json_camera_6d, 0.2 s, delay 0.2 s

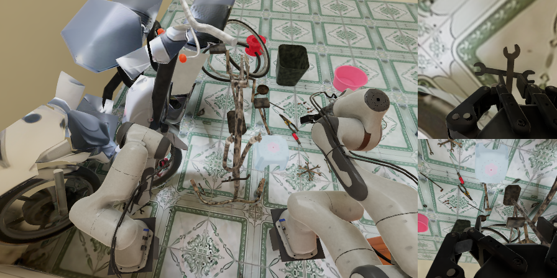R 445 -75 909, -3 9 100, -100 7 -3, 87. L -453 429 1346, 7 56 83, -75 57 -32, 26. Camera 1434, -2 -53 -85
{"right": {"position": [0.445, -0.075, 0.909], "rotation": [0.071, 0.994, -0.088, -0.997, 0.068, -0.032], "gripper": 0.087}, "left": {"position": [-0.453, 0.429, 1.346], "rotation": [0.654, 0.600, -0.460, -0.753, 0.572, -0.325], "gripper": 0.026}}

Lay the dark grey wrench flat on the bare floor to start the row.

{"right": {"position": [0.445, -0.075, 0.909], "rotation": [0.071, 0.994, -0.088, -0.997, 0.068, -0.032], "gripper": 0.088}, "left": {"position": [-0.454, 0.430, 1.345], "rotation": [0.658, 0.596, -0.460, -0.751, 0.570, -0.335], "gripper": 0.000}}
